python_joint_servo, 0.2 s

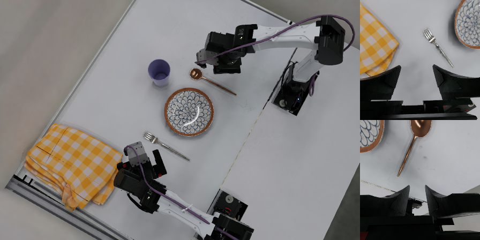R joints 20 89 65 -57 -2 -15, 253 -213 99, 13 10 -99, 58 -81 0, 44. L joints 5 85 54 -28 27 37, 339 277 103, 50 -41 -76, -63 -77 0, 96. Camera 201 229 1224, 10 -14 -98, -86 -51 -1
right.servo_j([0.355, 1.549, 1.138, -0.993, -0.033, -0.261])
right.gripper.move(0.044)
left.servo_j([0.086, 1.476, 0.936, -0.480, 0.473, 0.642])
left.gripper.move(0.096)

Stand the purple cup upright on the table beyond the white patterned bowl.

left.servo_j([0.087, 1.486, 0.942, -0.485, 0.473, 0.646])
